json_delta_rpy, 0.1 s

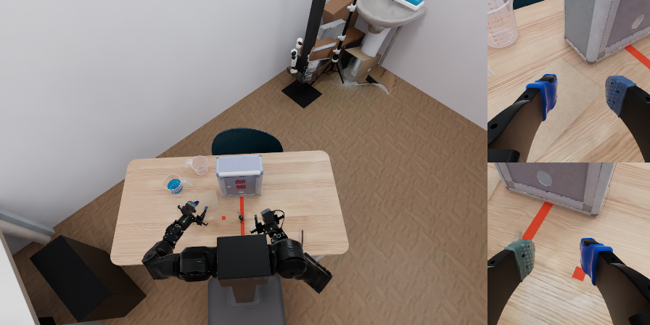R 247 -88 116, 80 33 -50, 39 -92 0, 42. L 308 194 114, 76 -53 -37, -57 -82 0, 45. Camera -115 -17 1320, 47 0 -88, -5 -100 -2

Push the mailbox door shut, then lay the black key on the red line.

{"done": true}
